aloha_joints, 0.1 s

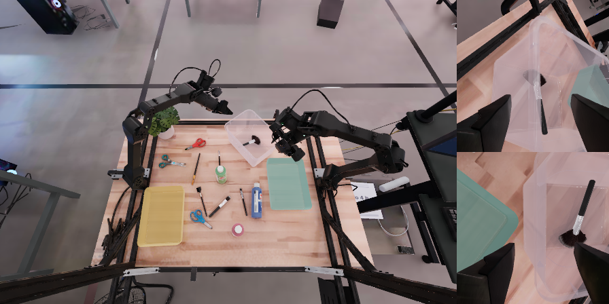R joints -27 75 69 -63 -4 -67, 121 -199 190, 10 35 -93, 74 59 30, 46. L joints 48 122 103 -34 38 -18, 313 17 177, -7 -79 -61, -59 -46 67, 47. Camera -254 12 925, 43 1 -90, 0 -100 -1
[0.843, 2.123, 1.794, -0.594, 0.657, -0.316, 0.58, -0.469, 1.309, 1.196, -1.095, -0.076, -1.168, 0.57]

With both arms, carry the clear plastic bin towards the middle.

[0.815, 2.177, 1.807, -0.525, 0.649, -0.369, 0.58, -0.468, 1.341, 1.118, -0.986, -0.076, -1.165, 0.57]
